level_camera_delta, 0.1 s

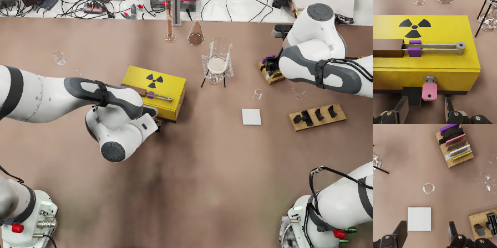R 368 917 665, 0 99 13, 100 0 0, 57. L -125 1038 533, 18 71 68, 97 0 -26, 50. Camera 1184, 2 90 44, 100 -2 0

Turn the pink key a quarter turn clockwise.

R508496492497499499499 L500500500500500500499
